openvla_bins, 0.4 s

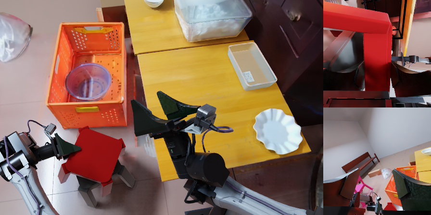R -28 -19 558, -35 -93 -4, 62 -27 74, 87. L -367 184 1019, 86 -29 41, 29 -37 -88, 58. Camera 854, 5 -48 -88

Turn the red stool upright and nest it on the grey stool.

128 128 128 128 128 128 254 127 129 131 126 129 126 50
